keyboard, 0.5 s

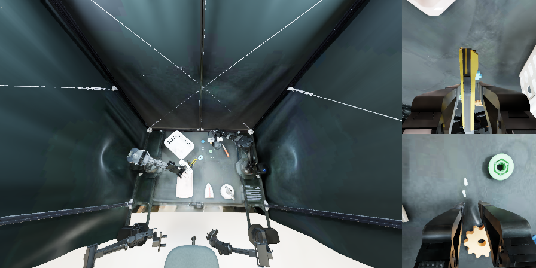R 163 1227 474, 2 94 -35, -99 -2 -10, 16. L -68 1152 260, 41 82 40, -70 0 71, 20. Camera 1259, 1 89 45, 100 -2 0

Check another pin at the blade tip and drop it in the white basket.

R> d1 f1 L> x20
